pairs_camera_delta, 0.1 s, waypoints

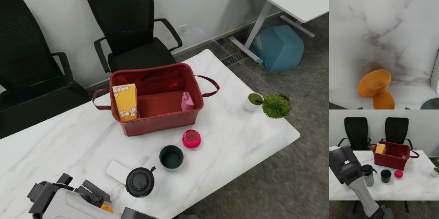R -209 350 611, 7 49 87, 48 -78 40, 66. Camera 775, 0 -51 -86

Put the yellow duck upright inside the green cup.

position x=-8 y=+11 z=+7 rotation rx=-3.4 ry=-0.3 rz=-2.0 grip=+1
